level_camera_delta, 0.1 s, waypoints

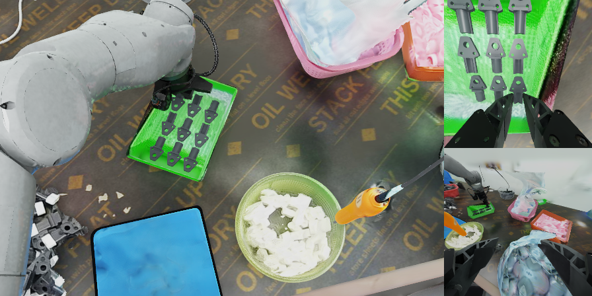R 470 526 210, -47 58 67, 81 -3 59, 79. L -88 799 440, 1 99 14, -94 -4 34, 15. Camera 824, 0 93 37, 100 0 0

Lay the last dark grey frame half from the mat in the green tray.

L501505502500500499485
